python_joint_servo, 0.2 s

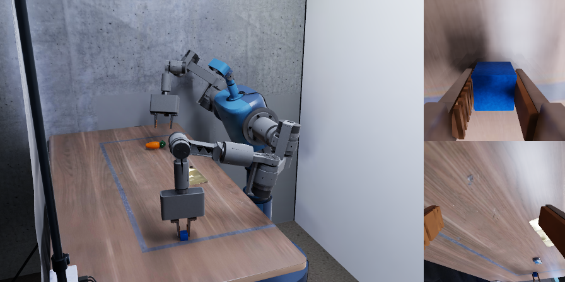R joints 59 44 -109 -60 -83 7, 414 -209 142, 19 32 -93, -87 50 0, 68. L joints -36 41 -58 -92 103 89, 541 556 22, 0 0 -100, -99 14 0, 24. Base. Camera 864 1712 778, -32 -88 -34, -94 34 0
right.servo_j([1.024, 0.776, -1.900, -1.051, -1.455, 0.129])
right.gripper.move(0.068)
left.servo_j([-0.627, 0.724, -1.007, -1.611, 1.799, 1.545])
left.gripper.move(0.024)
base.move(0.000, 0.000, 0.000)

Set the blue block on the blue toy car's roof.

left.servo_j([-0.670, 0.739, -0.987, -1.616, 1.843, 1.544])
left.gripper.move(0.000)
